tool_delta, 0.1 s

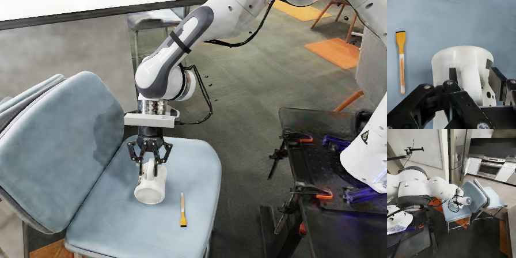R -111 647 507, -3 78 -63, -100 0 5, 42. Camera 749, 3 67 74, 100 -4 0

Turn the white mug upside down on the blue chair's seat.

R498489488500466499499
